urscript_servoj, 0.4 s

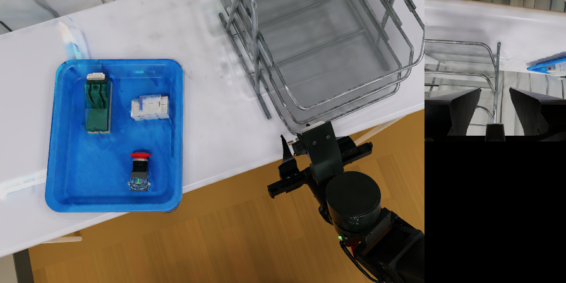R joints 23 99 25 48 19 5, 383 -152 118, 88 3 -47, -8 99 -8, 46. L joints 0 5 2 -1 0 -2, 248 253 249, 99 0 -15, -1 100 -3, 86. Camera 278 34 749, 22 -7 -97, -32 -95 0
servoj([0.3998, 1.7233, 0.4401, 0.8351, 0.3275, 0.0872]) # right
rq_move(119) # right
servoj([0.0070, 0.0828, 0.0414, -0.0207, 0.0058, -0.0314]) # left
rq_move(0) # left

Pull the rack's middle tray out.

servoj([0.2738, 1.8437, 0.4622, 1.0349, 0.1233, -0.1460]) # right
rq_move(153) # right
